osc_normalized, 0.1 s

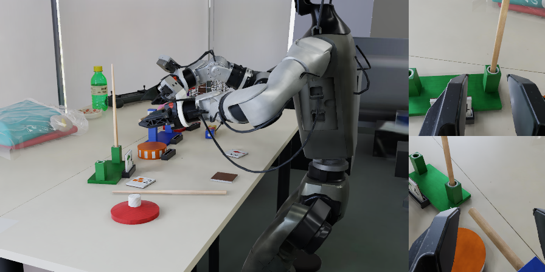R 422 49 139, 53 77 -35, 83 -56 3, 52. L 359 197 121, 96 10 -27, 12 -99 5, 28. Camera -159 1178 400, 34 -90 -27, -93 -35 0

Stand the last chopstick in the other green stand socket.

[0.000, 0.000, 0.000, 0.000, 0.000, 0.000, -0.27, -0.018, 0.061, -0.032, -0.019, 0.107, 0.027, 0.31]
